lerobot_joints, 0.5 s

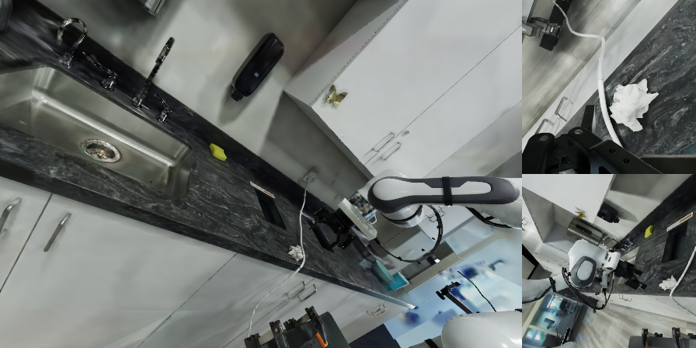R joints -18 -18 2 -156 3 139 45, 374 -105 132, 1 3 -100, 91 42 2, 88. Camera 171 612 362, 63 -73 -28, -43 -62 66
{"j1.pos": -18.3, "j2.pos": -17.6, "j3.pos": 2.0, "j4.pos": -156.0, "j5.pos": 2.7, "j6.pos": 139.1, "j7.pos": 45.1, "grip.pos": 100}

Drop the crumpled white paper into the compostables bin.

{"j1.pos": -21.5, "j2.pos": -8.8, "j3.pos": 3.5, "j4.pos": -153.7, "j5.pos": 0.7, "j6.pos": 145.9, "j7.pos": 57.4, "grip.pos": 100}
